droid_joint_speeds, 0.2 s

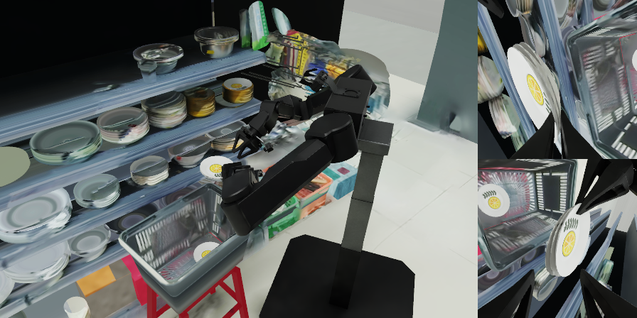R joints -46 23 55 -121 21 64 24, 368 48 -7, 43 70 -57, 20 54 82, 50. L joints 70 -64 -104 127 -19 -14 -30, 370 171 -39, 69 -48 -54, -33 45 -83, 6. Camera -118 1235 844, 31 -77 -56, -93 -37 0

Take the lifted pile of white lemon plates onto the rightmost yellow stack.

[-0.01, -0.04, 0.15, 0.14, 0.28, -0.18, -0.16, 0.50, 0.00, 0.00, 0.00, 0.00, 0.00, 0.00, 0.00, 1.00]
